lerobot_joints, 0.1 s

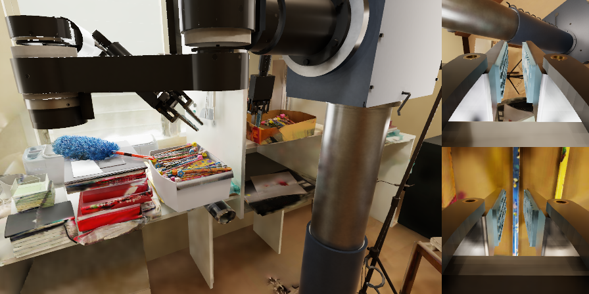R joints 3 77 -66 85 87 60, 487 -129 257, 16 -1 -99, -12 -99 -1, 17. L joints 2 39 -70 45 -112 3, 297 268 350, -59 -49 -64, 25 65 -72, 13. Camera -302 599 517, 78 -54 -33, -57 -82 0
{"right_j1.pos": 3.0, "right_j2.pos": 77.4, "right_j3.pos": -66.0, "right_j4.pos": 84.8, "right_j5.pos": 87.2, "right_j6.pos": 60.4, "right_grip.pos": 20, "left_j1.pos": 1.7, "left_j2.pos": 39.2, "left_j3.pos": -70.1, "left_j4.pos": 45.4, "left_j5.pos": -112.0, "left_j6.pos": 2.8, "left_grip.pos": 15}

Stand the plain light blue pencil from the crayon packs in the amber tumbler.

{"right_j1.pos": 4.6, "right_j2.pos": 77.8, "right_j3.pos": -65.5, "right_j4.pos": 86.1, "right_j5.pos": 88.2, "right_j6.pos": 59.9, "right_grip.pos": 22, "left_j1.pos": 1.7, "left_j2.pos": 39.2, "left_j3.pos": -70.1, "left_j4.pos": 45.4, "left_j5.pos": -112.0, "left_j6.pos": 2.8, "left_grip.pos": 16}
